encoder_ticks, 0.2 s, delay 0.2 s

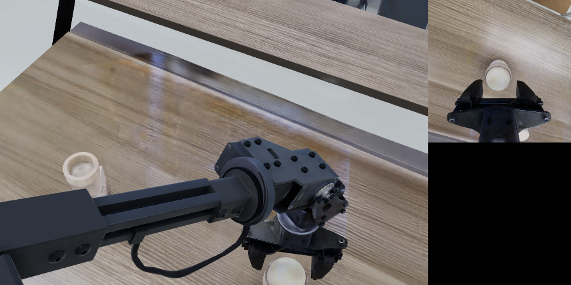R joints -30 7 23 0 61 -49, 255 -145 95, 2 0 -100, -32 95 -1, 51. Camera 17 -181 588, 55 28 -79, 46 -89 0
1709,2125,2312,2042,2739,1487,51

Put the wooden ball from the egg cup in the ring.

1704,2135,2315,2039,2728,1485,52
